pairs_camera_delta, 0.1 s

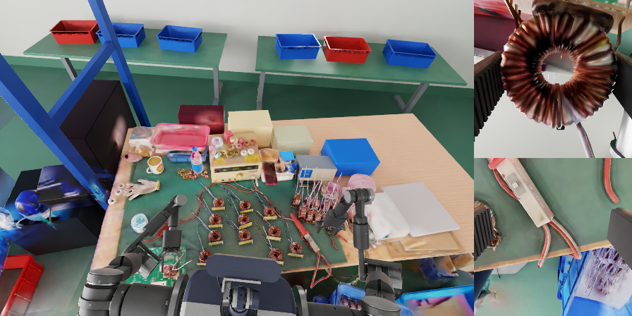R 452 379 1238, -2 67 75, 99 9 -6, 75. L -324 551 1179, 3 93 -36, 97 6 24, 65. Camera 1329, 3 -66 -75

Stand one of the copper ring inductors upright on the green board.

R: position x=+2 y=-1 z=+0 | L: position x=+0 y=-1 z=+0 rotation rx=+0.2 ry=-0.5 rz=+0.0 grip=-41
